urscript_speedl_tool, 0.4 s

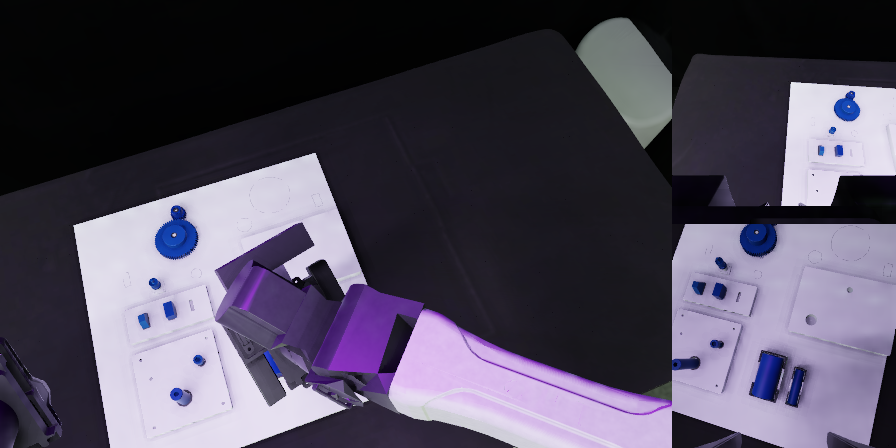R -42 636 131, -32 88 34, 82 7 57, 74. L -295 545 72, -30 68 67, 91 0 41, 25. Camera 761, -1 91 42, 100 1 0

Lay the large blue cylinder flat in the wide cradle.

speedl(in_tool([-0.043, 0.046, -0.055, 0.27, 0.51, -0.38]), a=5) # right
rq_move(0) # right
speedl(in_tool([0.000, 0.000, 0.000, 0.00, 0.00, 0.00]), a=5) # left
rq_move(166) # left
